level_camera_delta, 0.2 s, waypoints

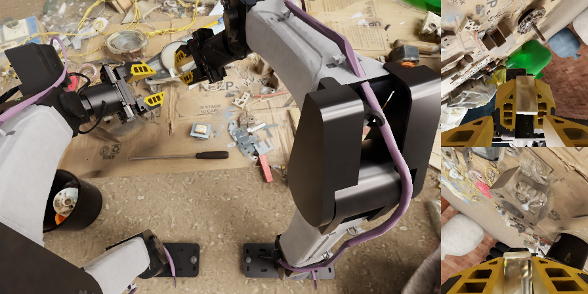R -91 381 345, -80 60 10, 34 57 -75, 20. L -143 368 299, 72 35 60, -35 -57 74, 38. Camera 573, -2 92 39, 100 2 0

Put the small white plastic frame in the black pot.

R500500500500500500494 L507489507503503497499
